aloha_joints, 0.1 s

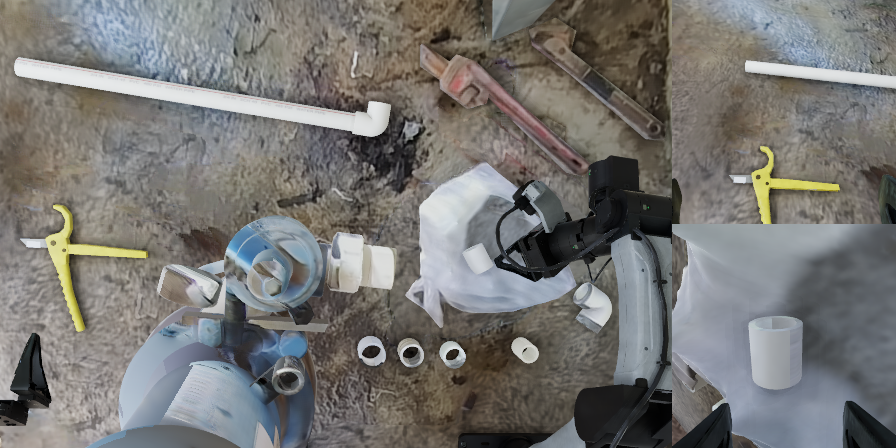R joints -7 131 108 -91 -31 -39, 360 -187 84, -29 55 -78, 33 -71 -62, 55. L joints 65 92 95 -60 50 48, 273 511 306, 84 0 -55, 1 -100 2, 98. Camera 497 129 1060, -10 -4 -99, 2 -100 4
[1.141, 1.608, 1.659, -1.052, 0.866, 0.841, 1.00, -0.119, 2.284, 1.881, -1.591, -0.536, -0.684, 0.56]

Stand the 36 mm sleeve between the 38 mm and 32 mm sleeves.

[1.141, 1.608, 1.659, -1.052, 0.866, 0.841, 1.00, -0.115, 2.293, 1.906, -1.602, -0.560, -0.703, 0.56]
